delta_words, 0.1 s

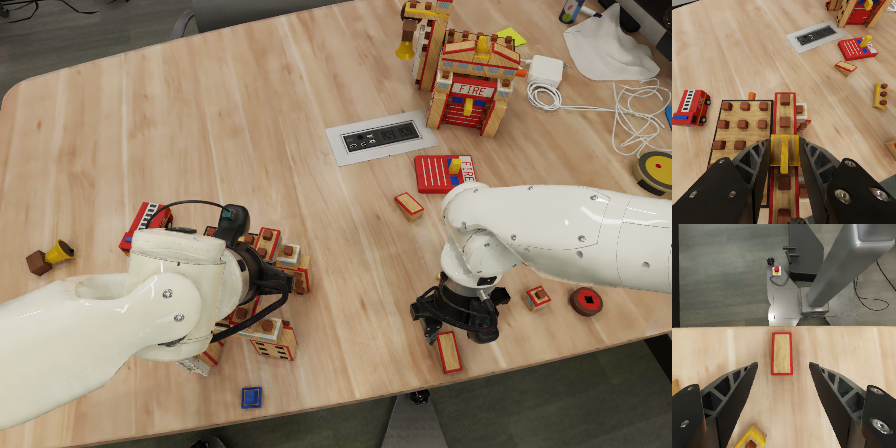R 188 678 201, 5 97 -25, -98 0 -18, 59. L -118 552 254, 10 87 49, 98 0 -19, 31. Camera 744, 0 86 51, 100 0 0

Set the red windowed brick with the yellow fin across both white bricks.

R down 1 near 1 tipaway 0 close 1 L left 2 down 1 away 2 tipaway 0 close 30
